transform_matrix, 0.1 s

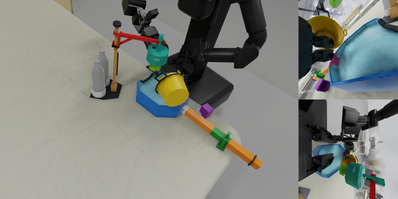R 230 61 198, 0 90 -44, 100 0 0, 41. L 305 261 131, 74 46 -48, -67 44 -60, 6. Camera 989 687 865, -52 -46 -72, -75 65 13
right matrix: -0.002 1.000 0.003 0.230 0.441 -0.001 0.898 0.061 0.898 0.003 -0.441 0.198; gripper: 0.041
left matrix: 0.069 -0.666 0.743 0.305 -0.772 0.436 0.463 0.261 -0.632 -0.605 -0.484 0.131; gripper: 0.006

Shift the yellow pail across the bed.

right matrix: -0.003 1.000 0.002 0.230 0.441 -0.001 0.898 0.061 0.898 0.003 -0.441 0.198; gripper: 0.040
left matrix: 0.070 -0.664 0.744 0.303 -0.764 0.444 0.468 0.261 -0.642 -0.601 -0.476 0.129; gripper: 0.000
